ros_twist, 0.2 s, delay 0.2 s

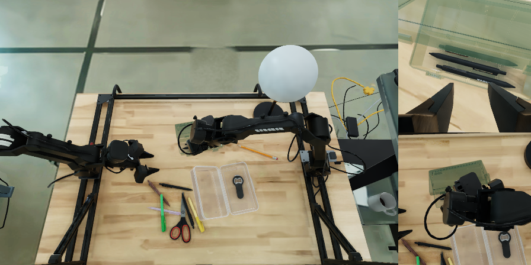R 89 -14 119, 31 28 -91, 44 -89 -13, 31. L 24 203 46, 11 -81 -57, 84 38 -38, 80. Camera -299 19 1005, 43 0 -90, -1 -100 0

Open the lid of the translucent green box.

right_twist: {linear: {x: 0.005, y: 0.036, z: -0.031}, angular: {x: 0.21, y: -0.63, z: 0.30}}
right_gripper: {position: 0.030}
left_twist: {linear: {x: 0.000, y: 0.000, z: 0.000}, angular: {x: 0.00, y: 0.00, z: 0.00}}
left_gripper: {position: 0.080}
